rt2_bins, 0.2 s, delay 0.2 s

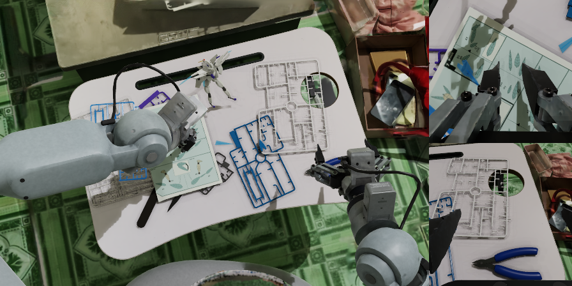R 413 -209 138, 79 12 -60, 16 -99 2, 92. L 451 104 40, 34 -19 -92, -66 -75 -9, 21. Camera 124 25 1207, 25 2 -97, 7 -100 0

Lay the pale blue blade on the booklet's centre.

0 128 128 128 128 128 128 0 124 121 128 136 136 103 197
